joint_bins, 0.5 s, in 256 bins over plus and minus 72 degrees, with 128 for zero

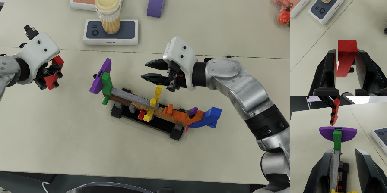R joints -72 -51 48 8 62 28 45, 334 16 216, 13 93 -33, 99 -14 0, 24. L joints -43 82 -15 -10 -42 56 -38, 350 241 177, 65 -24 -72, -61 -73 -30, 22. Camera 62 -18 683, 41 6 -91, 14 -99 0

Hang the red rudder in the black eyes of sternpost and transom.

128 128 128 128 128 128 128 76 130 92 171 114 87 173 193 32
